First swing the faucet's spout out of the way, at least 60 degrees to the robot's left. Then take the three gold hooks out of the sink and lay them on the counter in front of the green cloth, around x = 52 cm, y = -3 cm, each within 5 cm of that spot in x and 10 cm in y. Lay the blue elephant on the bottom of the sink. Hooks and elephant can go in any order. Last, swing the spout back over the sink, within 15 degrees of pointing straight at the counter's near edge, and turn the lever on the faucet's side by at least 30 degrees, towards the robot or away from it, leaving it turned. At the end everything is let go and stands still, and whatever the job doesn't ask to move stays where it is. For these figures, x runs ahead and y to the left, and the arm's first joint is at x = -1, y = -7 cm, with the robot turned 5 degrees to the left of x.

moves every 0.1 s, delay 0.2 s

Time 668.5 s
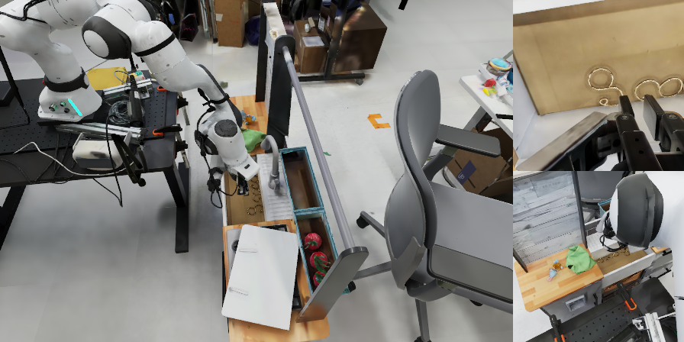C553 R491753408516599500501500600018e409606444

R512518494497501499500
R509509495497501500500
R506503497
R503501497
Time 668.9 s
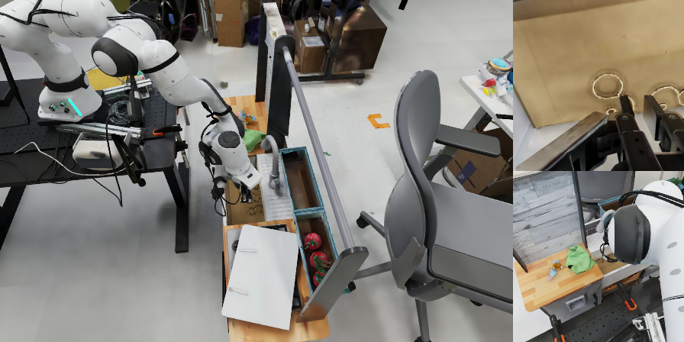C553 R494760407518598499501501600018e409616444

R501500498
R500501498498501502500
hold
hold
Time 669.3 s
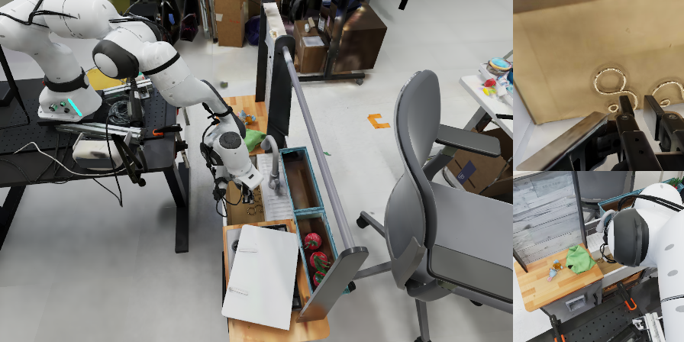C553 R495760406518598498502501600018e409618445

hold
hold
hold
hold
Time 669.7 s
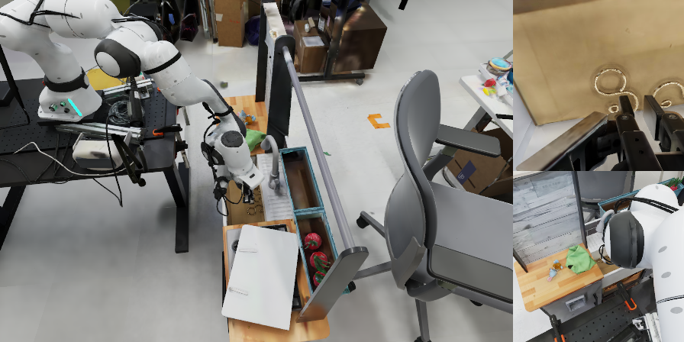C553 R495761407517599497503503600018e409618446

hold
hold
hold
R500502500
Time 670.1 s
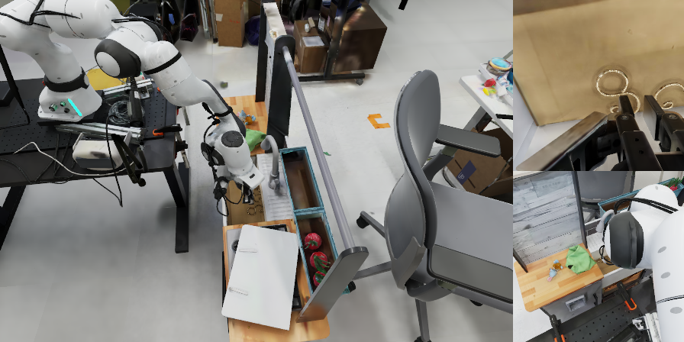C553 R495761406517599496502503600018e409619446

R501505499
R501507499
R502509498
R502510498
R503510498
R503510498
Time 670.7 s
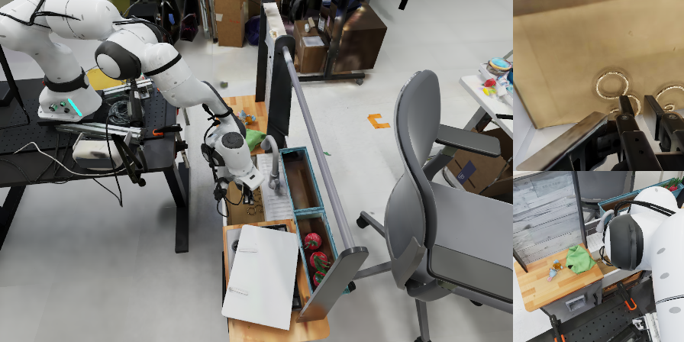C553 R495762406516599497502503600018e409621446

R504510498
R503509498
R503510498
R503510498
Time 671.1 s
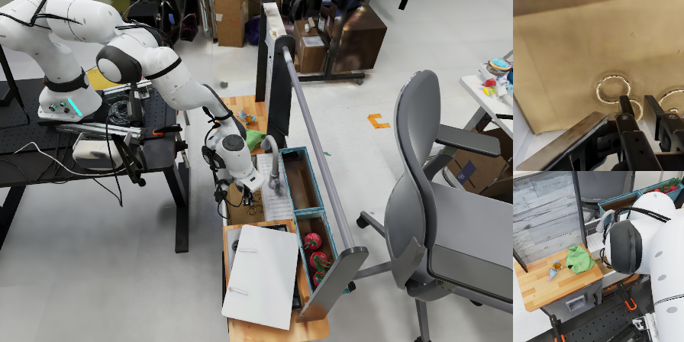C553 R495765406516599497502503600018e409624446

R503508498
R503508498
R504509498
R503507498
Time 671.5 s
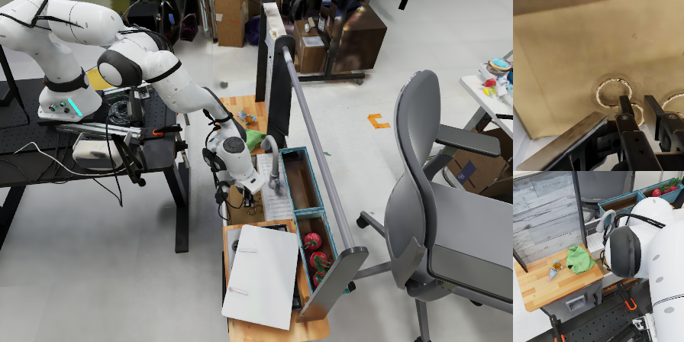C553 R496767406516599497502503600018e408627446

R503508497
R503509497
R503508498
R503509498
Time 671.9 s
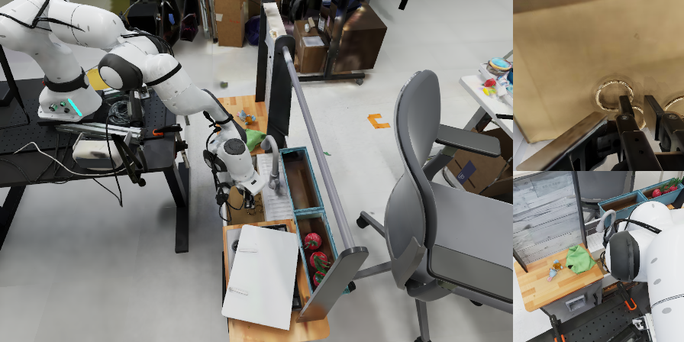C553 R496769406516599497502503600018e407630446

R503509498
R503510498
R502511498
R501509498
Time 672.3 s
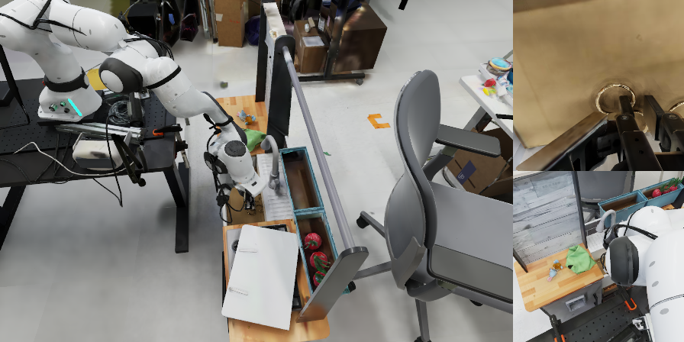C553 R497771406516599497502503600018e407633446

R500512499
R498515499
R500500500
R500500500
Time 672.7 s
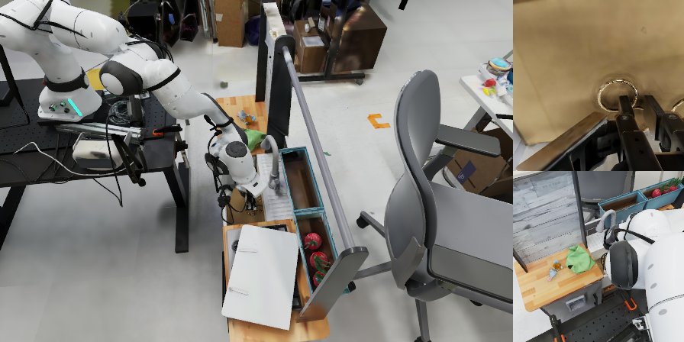C553 R498772405517599497502503600018e406635446

hold
hold
R500502500500500500482
R500504500500500500482
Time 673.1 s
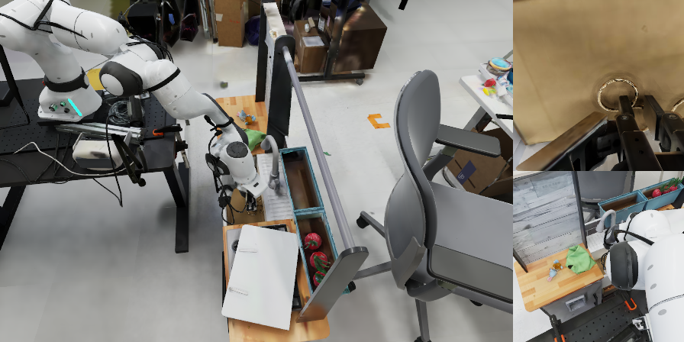C553 R498772405516599497502503600018e406635446

R499504500500500500485
R499505501500500500494
R497494502
R495482502
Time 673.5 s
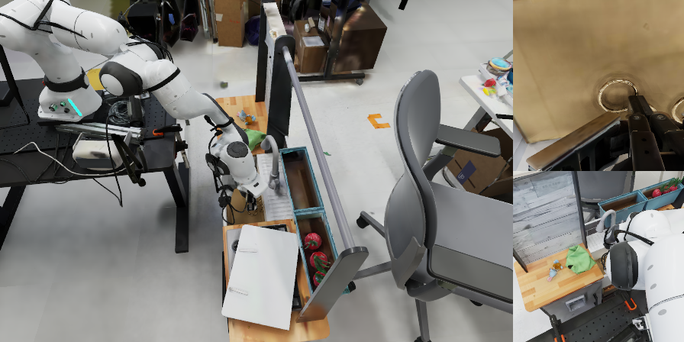C553 R498771405516599497502503600002e406635446

R491462504
R488443506
R481428513
R475419521
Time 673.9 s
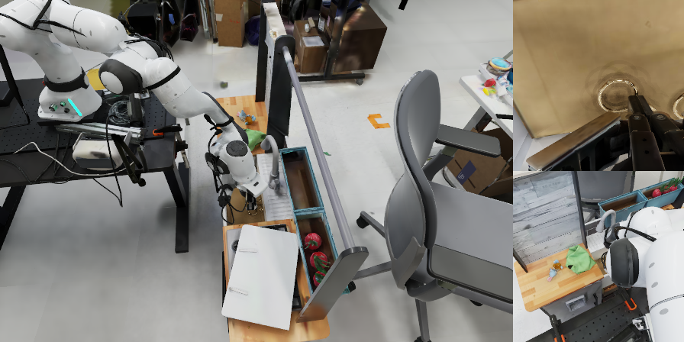C553 R499767403517598495503504600002e407628446

R475437523
R471444526502498501498
R470449527501497501499
R471458524
